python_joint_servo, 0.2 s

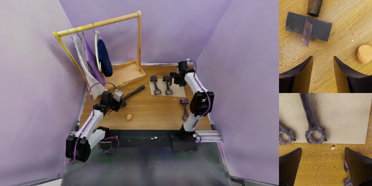R joints 3 106 90 -50 0 8, 411 -278 129, 40 2 -92, -8 -99 -6, 85. L joints -14 56 33 -28 16 16, 233 213 94, 52 -41 -75, -59 -81 3, 41. Camera -143 40 976, 49 0 -87, -1 -100 0
right.servo_j([0.049, 1.844, 1.568, -0.875, 0.002, 0.143])
right.gripper.move(0.085)
left.servo_j([-0.239, 0.978, 0.582, -0.485, 0.277, 0.284])
left.gripper.move(0.041)

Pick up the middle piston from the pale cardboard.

right.servo_j([0.106, 1.954, 1.721, -0.908, 0.082, 0.213])
left.servo_j([-0.117, 1.027, 0.586, -0.418, 0.488, 0.465])
left.gripper.move(0.040)
